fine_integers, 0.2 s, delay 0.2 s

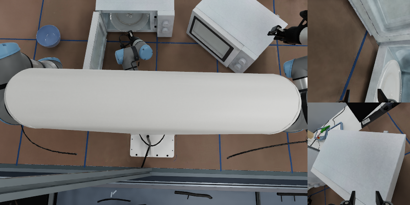R 450 -576 381, 46 28 -84, -29 -85 -44, 42. L 601 166 53, 64 37 -67, 58 33 74, 56. Camera -167 -12 1445, 24 1 -97, 2 -100 -1
44995,-57620,38097,-26395,5501,-5762,4162,60107,16643,5335,12780,22114,9814,5568

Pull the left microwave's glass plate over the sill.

44995,-57620,38097,-26397,5482,-5773,4162,61986,16742,5043,12773,22116,9825,5544
